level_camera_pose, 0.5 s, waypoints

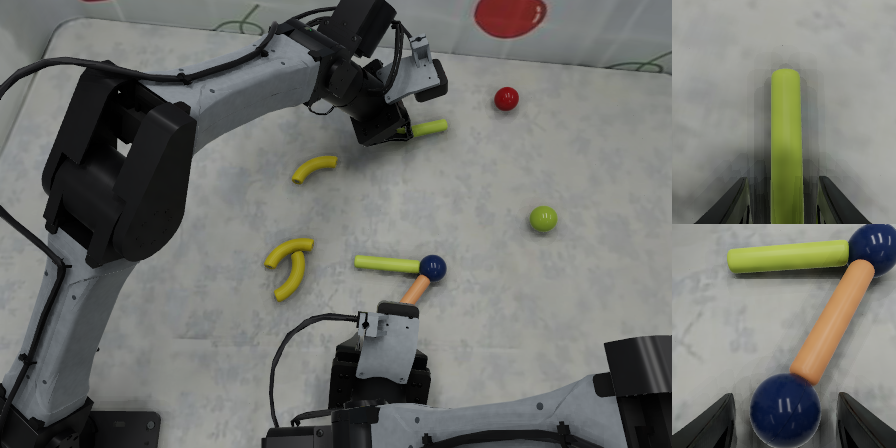R 48 645 131, 8 68 73, 99 0 -11, 51. L 90 645 445, 58 80 15, 25 0 -97, 34. Camera 678, 0 91 41, 100 1 0
R512661283508568573599500489051 L523661361558580515525500403034

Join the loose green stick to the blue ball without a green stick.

R513663283509567574599499489051 L524665362557581515526499403033
